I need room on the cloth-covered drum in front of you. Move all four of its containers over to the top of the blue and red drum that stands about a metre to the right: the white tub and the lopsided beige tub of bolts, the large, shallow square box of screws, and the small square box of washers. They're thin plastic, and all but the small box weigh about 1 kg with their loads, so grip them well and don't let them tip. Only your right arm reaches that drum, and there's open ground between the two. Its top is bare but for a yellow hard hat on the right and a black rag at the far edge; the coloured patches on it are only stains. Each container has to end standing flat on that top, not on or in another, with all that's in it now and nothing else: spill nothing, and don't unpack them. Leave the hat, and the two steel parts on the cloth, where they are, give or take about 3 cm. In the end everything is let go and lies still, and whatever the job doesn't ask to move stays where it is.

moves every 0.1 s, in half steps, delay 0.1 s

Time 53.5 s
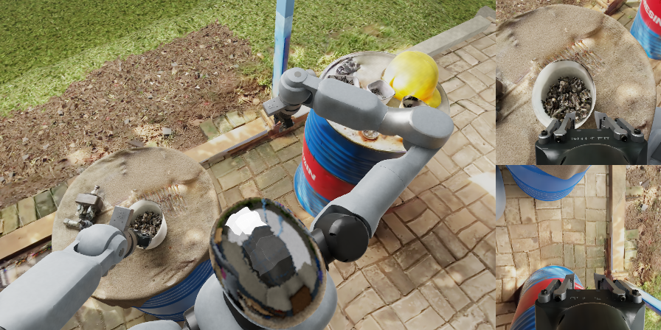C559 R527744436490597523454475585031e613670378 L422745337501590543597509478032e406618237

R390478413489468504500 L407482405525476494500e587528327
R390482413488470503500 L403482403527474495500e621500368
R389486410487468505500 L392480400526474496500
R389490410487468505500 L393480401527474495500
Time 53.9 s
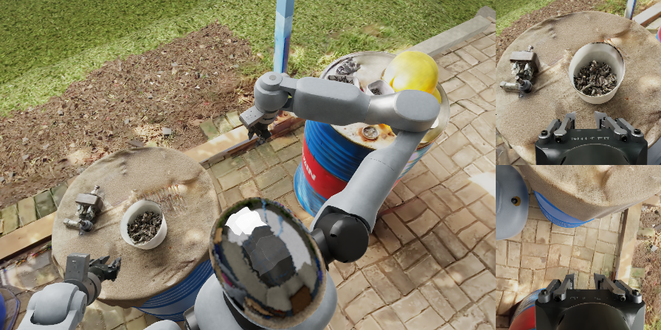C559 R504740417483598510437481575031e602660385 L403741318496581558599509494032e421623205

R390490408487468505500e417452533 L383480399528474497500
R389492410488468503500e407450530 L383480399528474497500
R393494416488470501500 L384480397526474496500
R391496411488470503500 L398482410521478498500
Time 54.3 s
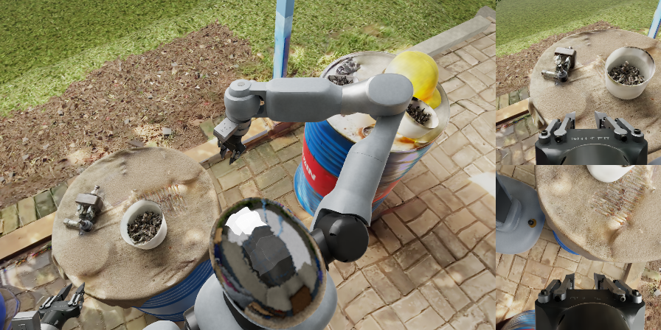C559 R481738397479598495421486560031e585653392 L382737299489568572599504512032e436624195

R389498410485470504500 L410484422517480501500e508510486
R388502408485470504500 L437488445513486501500e502506495
R387504409486470502500e373490513 L456494460509490500500
R392510409487472501500e370496505 L480494482504496500500
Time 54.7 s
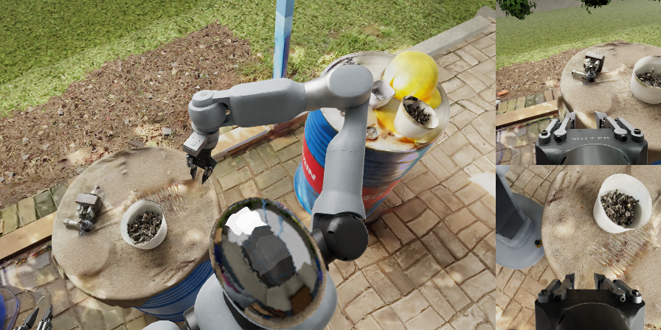C559 R459738377480596480410490542031e562651397 L367734286480560577597502524032e439626192

R392516414488476501500 L491496491
R409528424490484502500 L499496497
R428534436495490502500 L497498497
R452530456 L497498497
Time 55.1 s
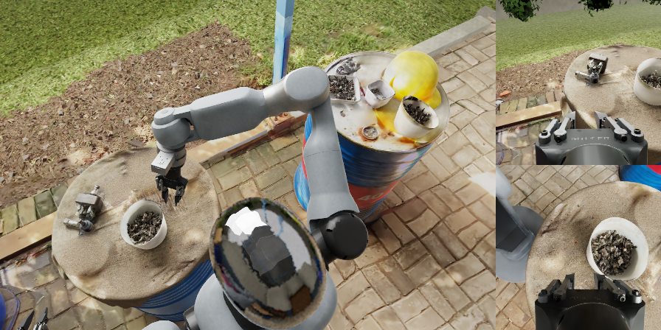C559 R439743360483594470405492529031e539652397 L366734285480559578597501525032e438627192

R468522470 L499498497
R483510490
R493504497
R497500503
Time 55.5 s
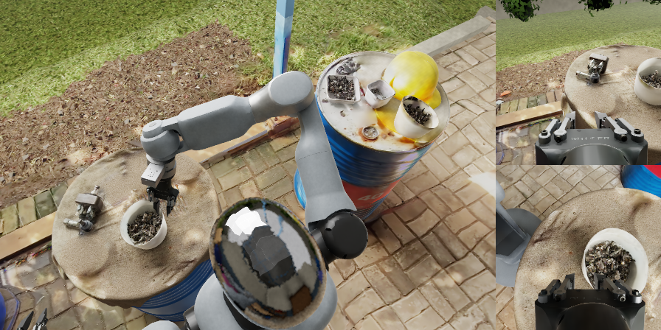C559 R434746355483594469404492527031e531655396 L365734284479559578597501525032e438627192

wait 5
R495516498498500499500
R492534494496502498500
R489560486
R487576481496502498500
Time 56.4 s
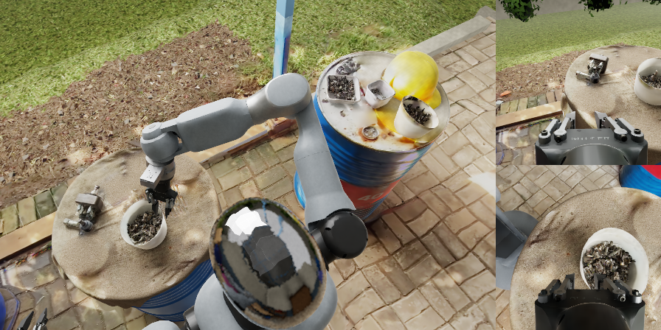C559 R432751354483593468404492528031e530658397 L365734284479559578597501525032e438627192

R491574476
R494566480
R495548482e483540503
R498538486e488538503
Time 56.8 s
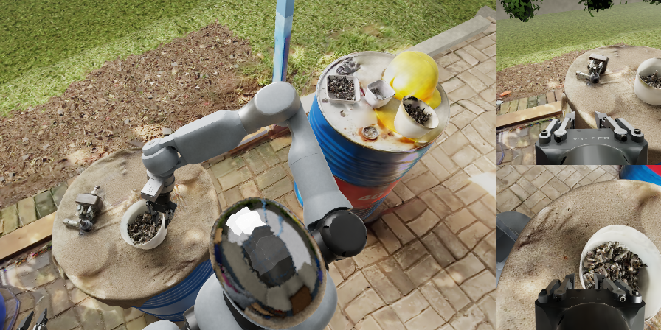C559 R429764350483593467405493529031e525665397 L365734284479559578597501525032e438627192

R498518490
R500506496
hold
hold
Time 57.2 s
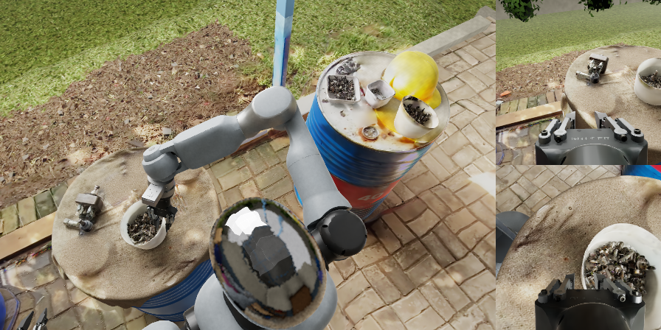C559 R429768349483593467405493529031e524669398 L365734284479559578597501525032e438627192

hold
R500498500500498500469
R500498500500498500469
R500500500500500500480
R498500504500500500495
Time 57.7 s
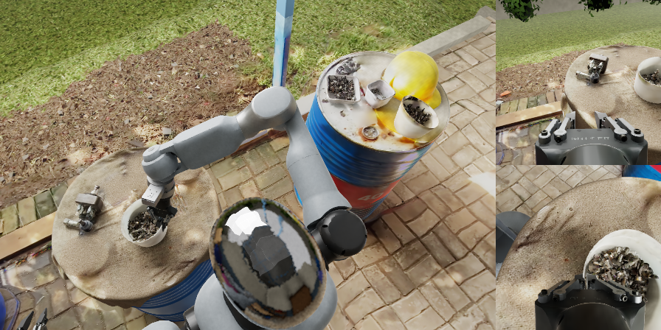C559 R429768348483593467404493529004e523669397 L365734284479559578597501525032e438627192

hold
hold
hold
R500490500
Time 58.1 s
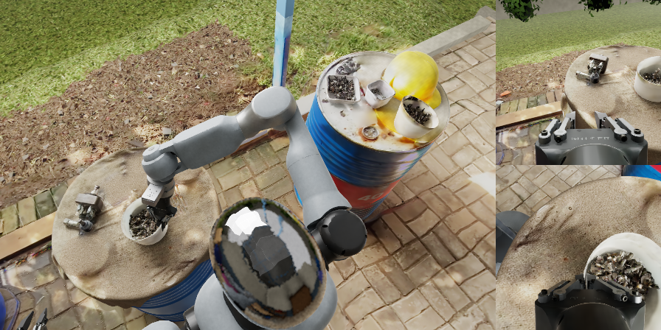C559 R429768349483593467404493529004e524669397 L365734284479559578597501525032e438627192

R500480500
R500462500
R496444500
R492444499
R493456497
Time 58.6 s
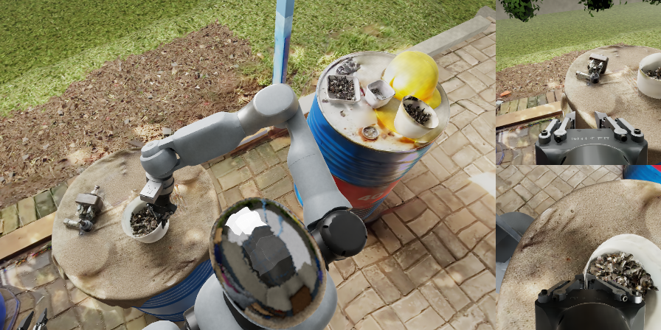C559 R430762349485593467404495529004e524667397 L365734284479559578597501525032e438627192

R495474498
R495482498
R495486498
R495486498
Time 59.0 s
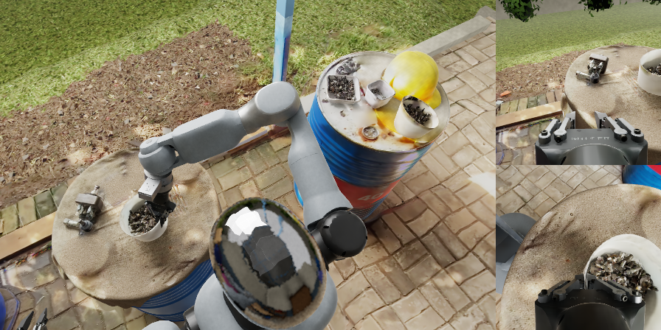C559 R430760349485593467404494529004e525665397 L365734284479559578597501525032e438627192

R495486498
R495490498
R499496497
hold
